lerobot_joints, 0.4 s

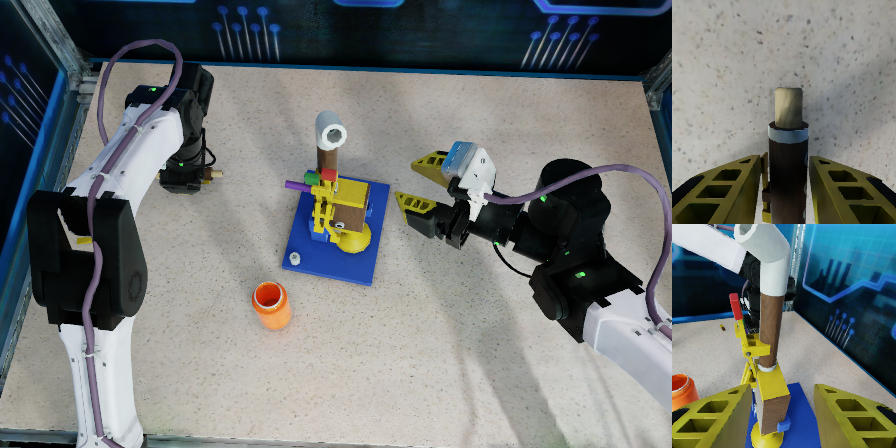R joints 22 82 51 18 -38 -16, 358 -52 263, 48 86 -16, 88 -46 14, 39. L joints -4 132 110 -58 -15 -98, 488 309 44, 17 26 -95, 98 5 18, 30. Camera 34 34 826, 43 1 -90, 4 -100 1
{"right_j1.pos": 22.0, "right_j2.pos": 81.7, "right_j3.pos": 51.2, "right_j4.pos": 18.3, "right_j5.pos": -38.1, "right_j6.pos": -16.2, "right_grip.pos": 42, "left_j1.pos": -4.4, "left_j2.pos": 132.2, "left_j3.pos": 110.0, "left_j4.pos": -58.5, "left_j5.pos": -14.9, "left_j6.pos": -98.0, "left_grip.pos": 32}

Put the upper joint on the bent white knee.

{"right_j1.pos": 32.0, "right_j2.pos": 71.7, "right_j3.pos": 44.1, "right_j4.pos": 16.2, "right_j5.pos": -27.1, "right_j6.pos": -26.2, "right_grip.pos": 42, "left_j1.pos": -6.2, "left_j2.pos": 119.6, "left_j3.pos": 109.2, "left_j4.pos": -64.0, "left_j5.pos": -11.7, "left_j6.pos": -98.4, "left_grip.pos": 0}
